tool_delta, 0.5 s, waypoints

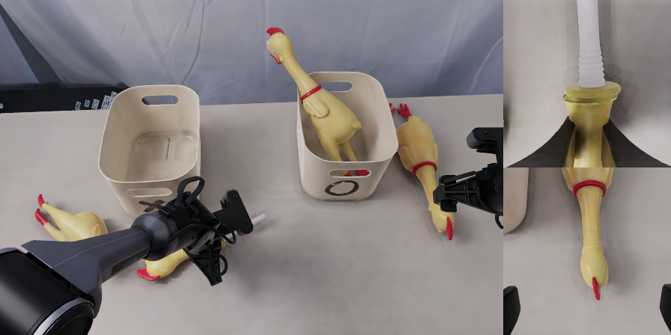R 360 569 382, 0 87 49, 100 0 0, 99. L -91 707 363, -4 95 32, 40 31 -86, 18. Camera 727, 0 79 61, 100 0 0

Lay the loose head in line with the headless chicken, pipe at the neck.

R500500500500500500501 L486497445499499499482
